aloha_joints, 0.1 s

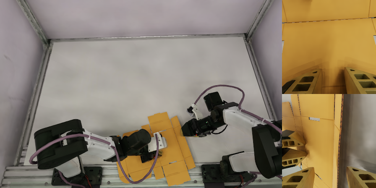R joints 13 79 30 -38 -45 0, 155 -149 42, -12 69 -71, 18 -69 -70, 37. L joints -70 93 24 26 5 5, 104 -34 14, 16 -72 -68, -98 -22 0, 25. Camera -141 21 943, 49 2 -87, -1 -100 -3
[-1.225, 1.615, 0.423, 0.448, 0.084, 0.081, 0.26, 0.228, 1.376, 0.529, -0.664, -0.782, -0.003, 0.40]

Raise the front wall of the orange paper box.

[-1.231, 1.643, 0.441, 0.432, 0.078, 0.076, 0.26, 0.301, 1.377, 0.459, -0.599, -0.758, 0.071, 0.39]
